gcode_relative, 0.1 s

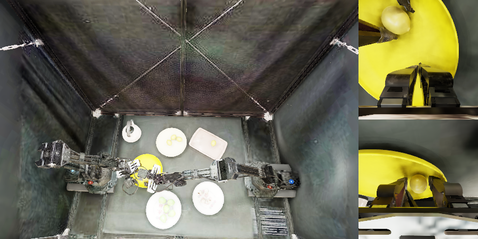R -11 202 20, 12 62 -78, -98 18 0, 41. L 38 263 16, 7 -34 -94, -42 84 -33, 0. Camera -233 1 1252, 45 1 -89, 3 -100 0

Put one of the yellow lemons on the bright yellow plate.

T1 G91 G1 X-0.8 Y-0.8 Z3.0 A0.0 B0.0 C0.0 S42.8
T2 G91 G1 X0.1 Y0.4 Z-0.2 A0.0 B0.2 C-0.1 S0.0
